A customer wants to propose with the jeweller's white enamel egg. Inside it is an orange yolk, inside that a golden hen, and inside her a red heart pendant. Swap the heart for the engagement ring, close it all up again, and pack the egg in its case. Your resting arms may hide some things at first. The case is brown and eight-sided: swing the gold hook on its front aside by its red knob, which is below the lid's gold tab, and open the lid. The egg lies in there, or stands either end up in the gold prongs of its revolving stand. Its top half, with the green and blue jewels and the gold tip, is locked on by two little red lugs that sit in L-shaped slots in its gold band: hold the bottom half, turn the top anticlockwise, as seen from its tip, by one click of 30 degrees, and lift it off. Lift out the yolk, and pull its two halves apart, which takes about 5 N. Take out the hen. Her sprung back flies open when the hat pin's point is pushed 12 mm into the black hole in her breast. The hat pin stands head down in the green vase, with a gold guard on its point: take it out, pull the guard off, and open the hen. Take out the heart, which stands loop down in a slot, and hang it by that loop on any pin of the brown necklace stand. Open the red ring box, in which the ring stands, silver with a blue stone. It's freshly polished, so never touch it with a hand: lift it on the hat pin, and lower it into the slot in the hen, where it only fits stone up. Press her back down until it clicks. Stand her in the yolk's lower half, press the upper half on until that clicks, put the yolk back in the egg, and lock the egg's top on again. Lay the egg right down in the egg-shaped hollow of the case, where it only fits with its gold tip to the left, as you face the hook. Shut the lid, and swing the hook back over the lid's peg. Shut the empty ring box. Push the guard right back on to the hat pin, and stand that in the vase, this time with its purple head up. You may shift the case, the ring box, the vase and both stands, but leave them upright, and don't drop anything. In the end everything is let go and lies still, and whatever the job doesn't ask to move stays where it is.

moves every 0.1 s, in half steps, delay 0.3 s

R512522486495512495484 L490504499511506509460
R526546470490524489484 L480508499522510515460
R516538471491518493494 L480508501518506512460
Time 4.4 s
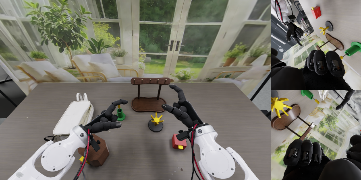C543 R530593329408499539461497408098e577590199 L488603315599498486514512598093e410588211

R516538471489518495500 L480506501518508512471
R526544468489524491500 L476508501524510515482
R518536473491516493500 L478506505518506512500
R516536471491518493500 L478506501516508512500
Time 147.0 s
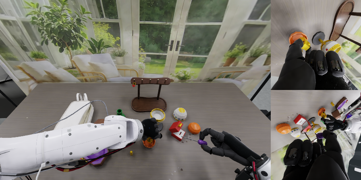C543 R562611297407535514486502401014e615553191 L516638315497600506588500547020e417565262

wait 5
L500510498498496500490
L500516498496494503490
L498516498494496503490
L500512502
L498514502
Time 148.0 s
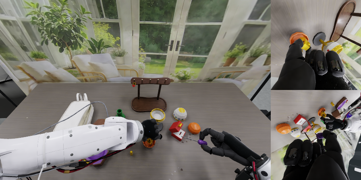C543 R562611297407535514486502401014e615553191 L516640315496600504588501548020e418566262

L500512500
L500514498
L500514500
L500510500
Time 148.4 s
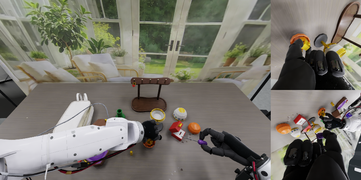C543 R562611297407535514486502401014e615553191 L516642315496600503587502549020e419566262

L500504500500500500522
L500502498500500500522
L498502498500500500519
hold
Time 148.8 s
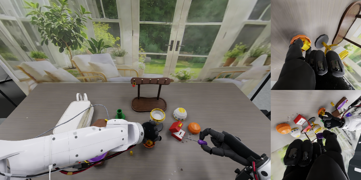C543 R562611297407535514486502401014e615553191 L516644315496600503587502549020e420567262

hold
hold
hold
hold
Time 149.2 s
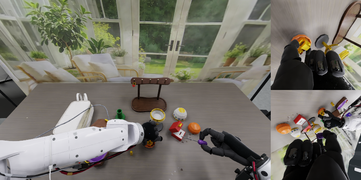C543 R562611297407535514486502401014e615553191 L516644315496600503587502549036e419567262

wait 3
L500476500
L500450500
L497442496499494496495
L491450491497488492495
L467472478490484489500
L445484471486482486500
L448492477488486490500
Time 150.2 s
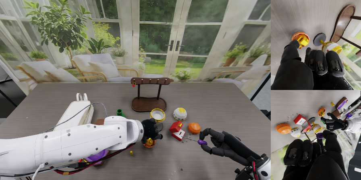C543 R562611297407535514486502401014e615553191 L514636313497600501585501552035e414565260

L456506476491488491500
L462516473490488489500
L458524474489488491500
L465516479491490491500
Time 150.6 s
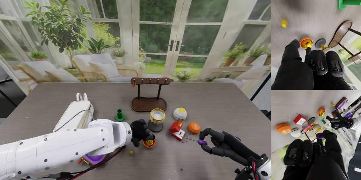C543 R562611297407535514486502401014e615553191 L505634308506600494579499561034e404565254

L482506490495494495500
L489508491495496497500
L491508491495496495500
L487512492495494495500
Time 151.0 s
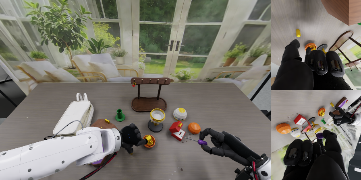C543 R562611297407535514486502401014e615553191 L498639304511599488575500566034e399565249

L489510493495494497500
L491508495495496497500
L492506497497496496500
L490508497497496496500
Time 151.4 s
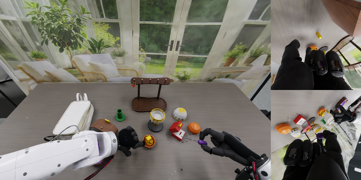C543 R562611297407535514486502401014e615553191 L496641301514598485573500568034e397565247

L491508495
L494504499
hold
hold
